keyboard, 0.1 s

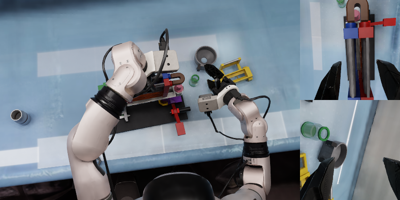R 176 826 318, -44 47 76, -27 -88 39, 62. L -2 706 256, 24 97 5, 19 1 -98, 47. Camera 952, 0 96 28, 100 0 0

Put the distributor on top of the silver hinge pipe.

R> d10 f5 w4 k1 e3 l2 z15
